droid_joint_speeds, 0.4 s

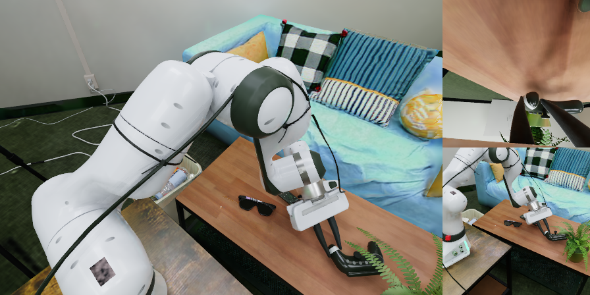R joints -4 49 -13 -107 -57 127 13, 479 -324 52, -32 -74 -60, 91 -41 2, 38. Camera 11 -260 808, 53 47 -71, 66 -75 1

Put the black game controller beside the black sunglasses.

[0.01, 0.01, -0.01, 0.00, 0.01, 0.00, 0.01, 0.63]
